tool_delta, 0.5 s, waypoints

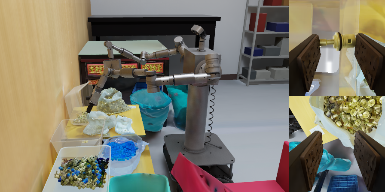R -259 617 2141, 13 99 -4, -94 13 31, 32. L -378 683 1593, -45 89 -9, -14 3 99, 36. Camera 902, 0 34 94, 100 0 0

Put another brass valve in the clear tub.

R502503499500499502498 L447349695503505487464
